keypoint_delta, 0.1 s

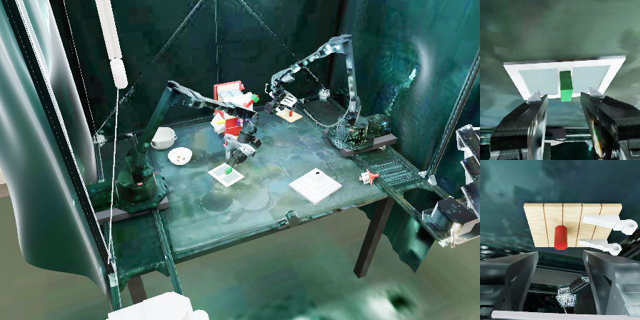R 246 877 1526, 39 87 31, -63 1 77, 44. L -33 890 1108, -37 86 -34, 67 0 -74, 33. Camera 936, 0 62 78, 100 0 0

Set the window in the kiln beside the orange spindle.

R500500500503500497497500504 L498506496500501501500500501
